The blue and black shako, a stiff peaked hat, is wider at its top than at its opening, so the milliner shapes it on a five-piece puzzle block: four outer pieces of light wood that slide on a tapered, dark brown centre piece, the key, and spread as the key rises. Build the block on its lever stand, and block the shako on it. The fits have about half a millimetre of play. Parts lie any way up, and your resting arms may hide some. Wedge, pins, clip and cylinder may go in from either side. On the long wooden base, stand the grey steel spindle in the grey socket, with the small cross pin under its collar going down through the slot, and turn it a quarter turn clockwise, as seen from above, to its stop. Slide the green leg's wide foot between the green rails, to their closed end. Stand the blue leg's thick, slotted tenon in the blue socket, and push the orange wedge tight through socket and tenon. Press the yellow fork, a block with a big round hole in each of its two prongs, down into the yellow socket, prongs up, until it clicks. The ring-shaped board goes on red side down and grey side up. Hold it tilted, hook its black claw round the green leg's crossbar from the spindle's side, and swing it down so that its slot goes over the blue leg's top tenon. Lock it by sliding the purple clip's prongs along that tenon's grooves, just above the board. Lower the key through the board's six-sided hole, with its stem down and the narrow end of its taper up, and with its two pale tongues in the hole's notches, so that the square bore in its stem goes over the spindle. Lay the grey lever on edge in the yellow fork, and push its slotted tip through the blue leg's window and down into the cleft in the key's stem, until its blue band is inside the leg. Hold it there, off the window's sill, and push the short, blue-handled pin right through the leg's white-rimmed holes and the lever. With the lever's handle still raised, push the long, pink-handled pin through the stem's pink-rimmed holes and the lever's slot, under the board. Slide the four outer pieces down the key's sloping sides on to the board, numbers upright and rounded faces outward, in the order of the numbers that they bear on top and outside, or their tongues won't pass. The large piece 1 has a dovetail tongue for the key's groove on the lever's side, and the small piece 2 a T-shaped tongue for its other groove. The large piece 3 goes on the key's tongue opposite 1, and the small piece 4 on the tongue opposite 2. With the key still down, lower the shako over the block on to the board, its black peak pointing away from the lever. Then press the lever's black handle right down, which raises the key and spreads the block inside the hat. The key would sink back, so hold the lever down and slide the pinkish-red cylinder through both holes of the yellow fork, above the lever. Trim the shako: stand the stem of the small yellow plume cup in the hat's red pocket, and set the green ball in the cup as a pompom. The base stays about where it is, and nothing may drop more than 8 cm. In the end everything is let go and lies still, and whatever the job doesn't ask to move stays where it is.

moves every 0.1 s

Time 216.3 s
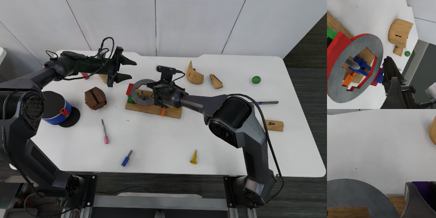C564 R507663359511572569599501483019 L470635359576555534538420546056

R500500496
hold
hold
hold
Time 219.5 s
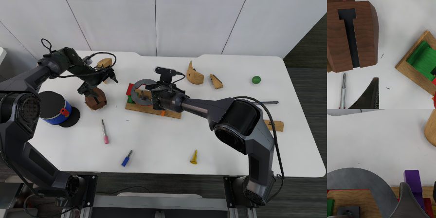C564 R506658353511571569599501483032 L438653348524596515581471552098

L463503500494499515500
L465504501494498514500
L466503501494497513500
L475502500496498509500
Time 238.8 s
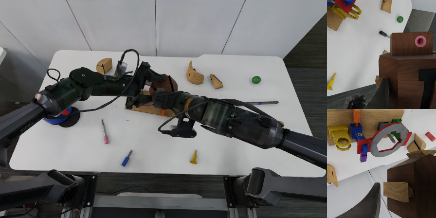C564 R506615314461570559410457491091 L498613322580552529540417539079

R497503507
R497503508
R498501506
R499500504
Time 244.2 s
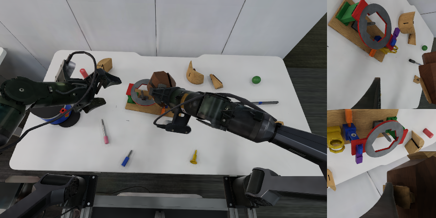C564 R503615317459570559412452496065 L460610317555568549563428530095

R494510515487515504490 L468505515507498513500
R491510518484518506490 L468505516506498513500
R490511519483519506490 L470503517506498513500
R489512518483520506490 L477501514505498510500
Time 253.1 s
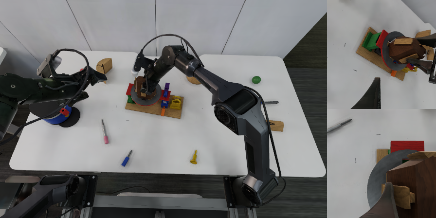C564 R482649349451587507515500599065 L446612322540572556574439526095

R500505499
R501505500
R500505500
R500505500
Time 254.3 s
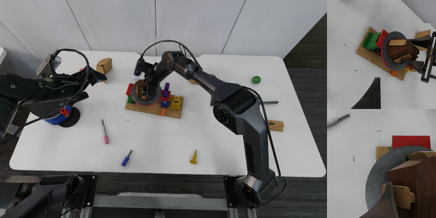C564 R481655348451587507515500599065 L446612322540572556574439526095

R500506500
R501505500
R501504500
R501504500
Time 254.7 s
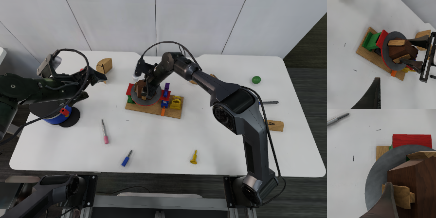C564 R481656348451587507515500599065 L446612322540572556574439526095

R501505500
R501505500
R500505500
R501505500
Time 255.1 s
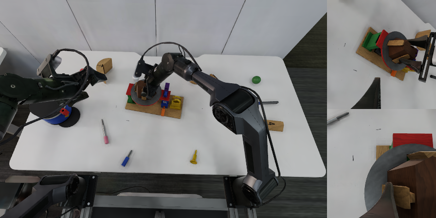C564 R481657348451587507515500599065 L446612322540572556574439526095

R501505500
R501505500
R500507500
R501508500
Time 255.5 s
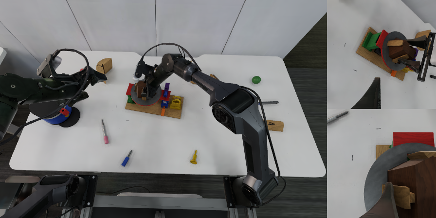C564 R481658348450587507515500599065 L446612322540572556574439526095

R501510500
R501510500
R501507500
R501504500
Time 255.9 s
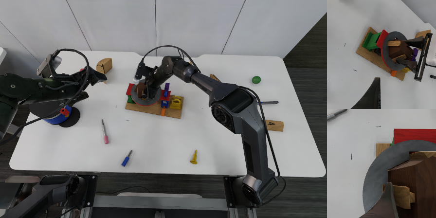C564 R481660348450587507515500599065 L446612322540572556574439526095

R500502500
hold
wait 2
R501501500499500500514
R500501499499500499511
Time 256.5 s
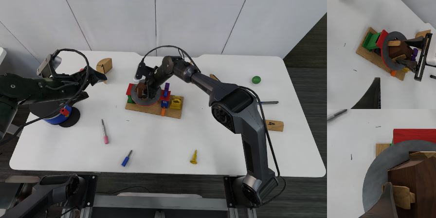C564 R481660349450586507515501599071 L446612322540572556574439526095

R500501499499500499509
R501503498
R503505498
R503505498
R502504498
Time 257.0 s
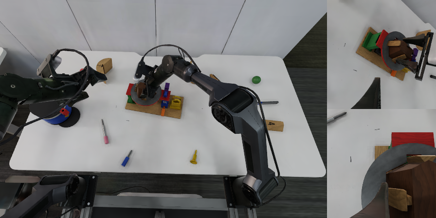C564 R481659349449586508515500599075 L446612322540572556574439526095

R502504498
R502504498
R501503499
R501502499
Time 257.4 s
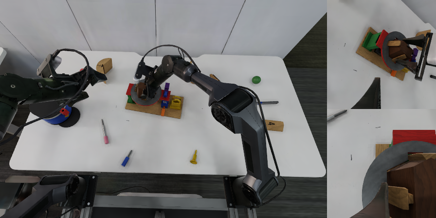C564 R481660349450587507515501599075 L446612322540572556574439526095

hold
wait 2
R506488499501500501500
R511475498
R517468497
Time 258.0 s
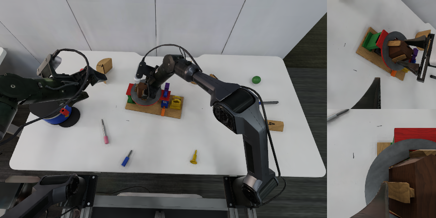C564 R483657348450587506515501599075 L446612322540572556574439526095

R521465498502499500500
R531479499502498496500
R539494499502497491500
R536502500502497491500
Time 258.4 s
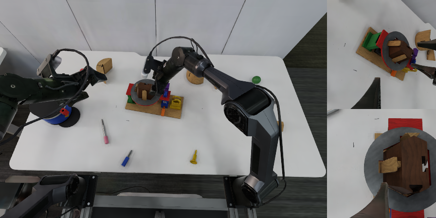C564 R493651348454589507514499599075 L446612322540572556574439526095

R538507500502497489500
R539508501502496489500
R539508501502496489500
R541508501502496489500
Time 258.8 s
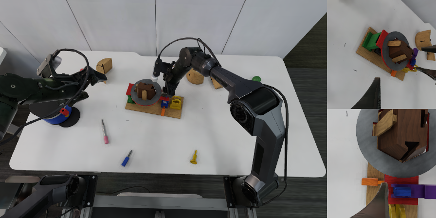C564 R505655349465594507511497599075 L446612322540572556574439526095

R542508501502496488500
R540507500502497489500
R541507500502497488469
R542508499501497488469
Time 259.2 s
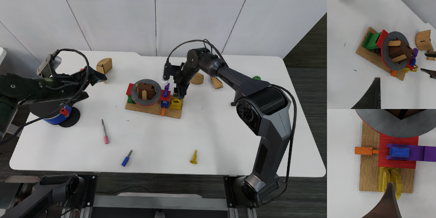C564 R518658349477597507508495600054 L446612322540572556574439526095

R544508499501496487482
R531504499501497491500
R532504499500497491500
R535504498500497490500
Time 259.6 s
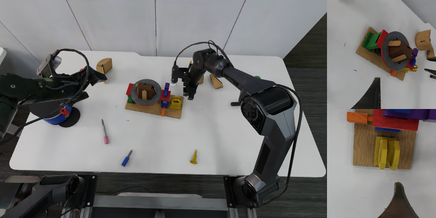C564 R530661350488599507506493600045 L446612322540572556574439526095

R541506497500497488500
R535504498500497490500
R535504497499497490500
R538504496499497489500
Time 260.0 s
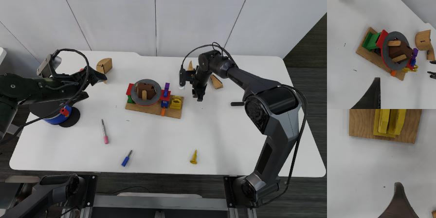C564 R541663349499600506503494600045 L446612322540572556574439526095

R544505495499497487500
R535503497499497490500
R535503497499497489500
R538503496499497489500
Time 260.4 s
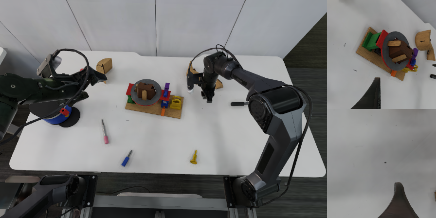C564 R553665348512599505500495600045 L446612322540572556574439526095

R544504494498497487500
R535502495498498490500
R536501496498497489500
R538501495498497488500
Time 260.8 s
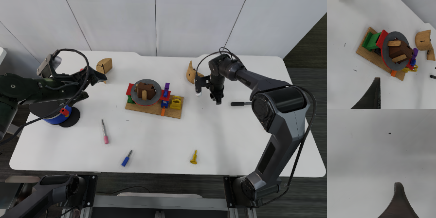C564 R565667347523597503498497600045 L446612322540572556574439526095

R544503494497497486500
R536502495498498489500
R536502496498498489500
R536503496498498489500
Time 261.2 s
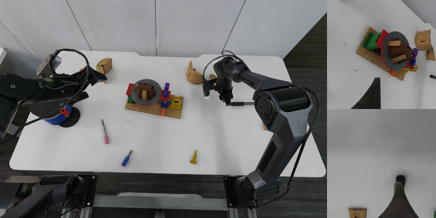C564 R578667347535594502495500600045 L446612322540572556574439526095

R537504496498498489500
R528504497498499492500
R522506499499499493500
R518507500499499494500
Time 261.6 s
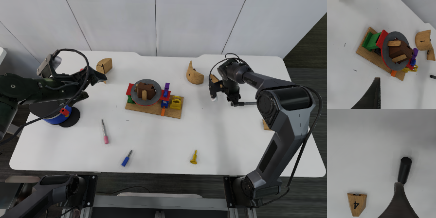C564 R587668346544590501494502600045 L446612322540572556574439526095

R517508500500499495500
R515507500500499496500
R512506501500499497500
R508505500
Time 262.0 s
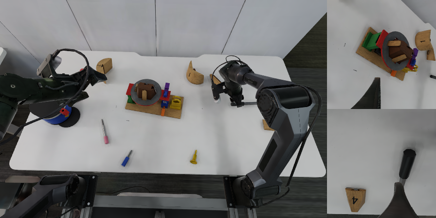C564 R591669346548588502493502600045 L446612322540572556574439526095

R507506501500500498500
R507507502
R507508502501500498500
R507507503
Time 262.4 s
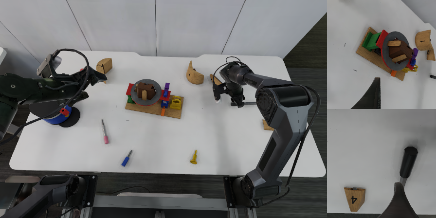C564 R593671347549587502494502600045 L446612322540572556574439526095

R504505502
R502504500
R501503499
R501503499
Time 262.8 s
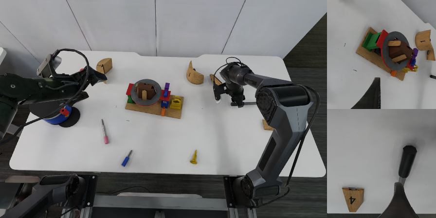C564 R594671347550587502494501600045 L446612322540572556574439526095

R500503499
R500502500
hold
hold
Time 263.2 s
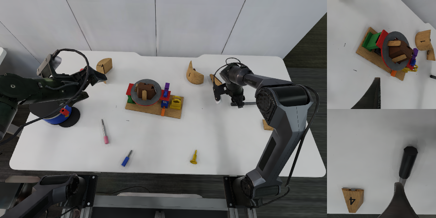C564 R594672347550587502493501600045 L446612322540572556574439526095

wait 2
R505509500
R510518499
R514524500
R515524500
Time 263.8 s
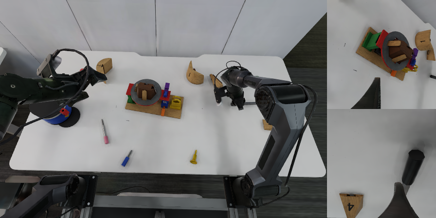C564 R597678347550587502493501600045 L446612322540572556574439526095

R511516501
R509513501
R507512502
R507512502
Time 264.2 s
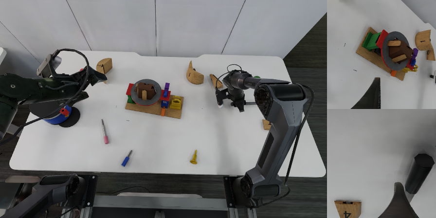C564 R600683347550587502493501600045 L446612322540572556574439526095

R505508501
R504506501
R504506501
R505507500
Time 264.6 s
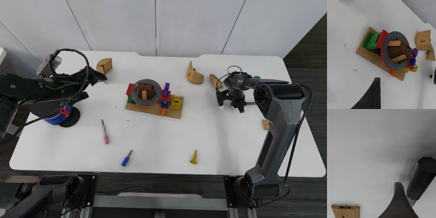C564 R602685347550587502493501600045 L446612322540572556574439526095

R504505500
R504505501
R504505501
R503504501
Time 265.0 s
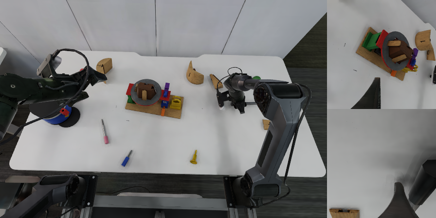C564 R603687347550587502493501600045 L446612322540572556574439526095

R502502501
hold
R500499501500500500460
R500499501500500500460
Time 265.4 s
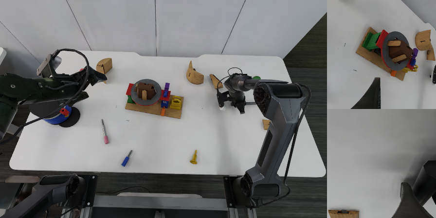C564 R603687347550587502493501600025 L446612322540572556574439526095

R500499501500500500471
R500499501500500500481
R500499501500500500481
R500499501500500500481
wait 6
R500493500
R500486500
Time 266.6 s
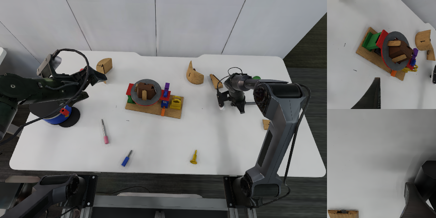C564 R603687347549587502493502600020 L446612322540572556574439526095

R502474496500502500490
R504462494501504499490
R508460486502511500490
R511464479504517501490
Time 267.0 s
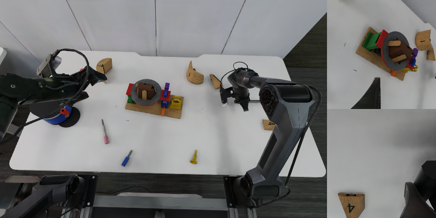C564 R604677346549587500499500600020 L446612322540572556574439526095

R511474474504522502490
R509482472504525502490
R506487472505526502490
R503489474505526502490
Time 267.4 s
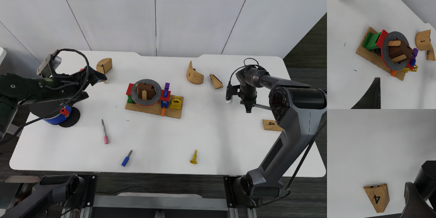C564 R607672338546588492525496597020 L446612322540572556574439526095

R502490476506525502490
R501491477506525503490
R500492478506525503490
R499492479506526502490
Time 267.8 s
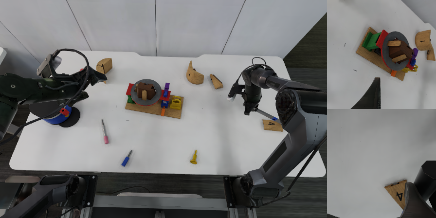C564 R607669332540591486550491586020 L446612322540572556574439526095

R498493481506526502490
R497493481505526502490
R496494482505526502490
R496494482505526502490
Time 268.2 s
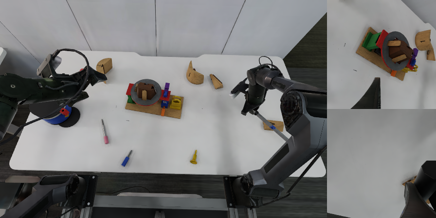C564 R606668328534592482572487568020 L446612322540572556574439526095

R495494483505526502490
R494495484505526502490
R493495485505526502490
R493495486505525502490
